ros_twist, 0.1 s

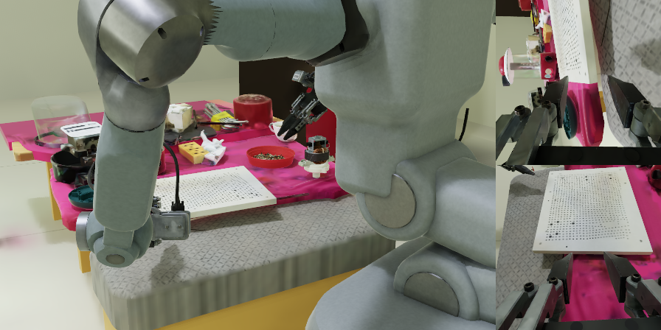R 333 -84 133, 29 68 -68, 92 -40 0, 34. L 336 290 36, 63 -70 -34, -24 24 -94, 41. Camera -518 908 488, 66 -68 -31, -72 -70 -1

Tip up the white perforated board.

right_twist: {linear: {x: -0.004, y: 0.012, z: 0.004}, angular: {x: 0.02, y: -0.01, z: 0.03}}
right_gripper: {position: 0.034}
left_twist: {linear: {x: 0.007, y: -0.002, z: 0.016}, angular: {x: -0.01, y: 0.02, z: 0.03}}
left_gripper: {position: 0.042}
